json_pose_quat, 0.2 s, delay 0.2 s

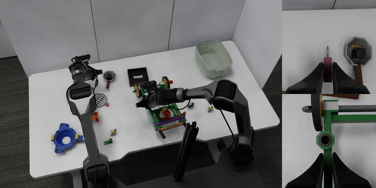R 312 39 89, 49 15 -86, 15 -98 -9, 12. L 545 275 65, 44 -23 -87, -14 -97 18, 12. Camera -433 230 1231, 57 -12 -81, -21 -98 0
{"right": {"position": [0.312, 0.039, 0.089], "rotation": [0.064, -0.961, -0.062, -0.262], "gripper": 0.012}, "left": {"position": [0.545, 0.275, 0.065], "rotation": [0.106, 0.965, -0.049, 0.236], "gripper": 0.012}}

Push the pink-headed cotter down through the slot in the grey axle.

{"right": {"position": [0.311, 0.039, 0.081], "rotation": [0.062, -0.960, -0.075, -0.261], "gripper": 0.000}, "left": {"position": [0.518, 0.240, 0.075], "rotation": [0.199, 0.957, 0.105, 0.181], "gripper": 0.000}}
